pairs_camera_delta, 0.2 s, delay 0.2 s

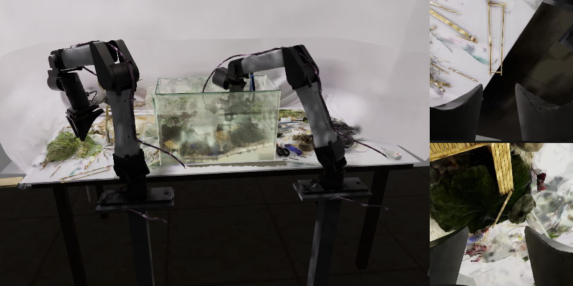R 129 -87 1369, 8 72 68, 2 -69 73, 72. L -442 -27 1130, 21 86 46, 60 26 -76, 42. Camera 578, 0 -91 -40

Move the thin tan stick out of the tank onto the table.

R: position x=+0 y=+4 z=+8 rotation rx=+0.3 ry=-0.1 rz=+0.1 grip=-41 | L: position x=+0 y=+0 z=+0 grip=+1
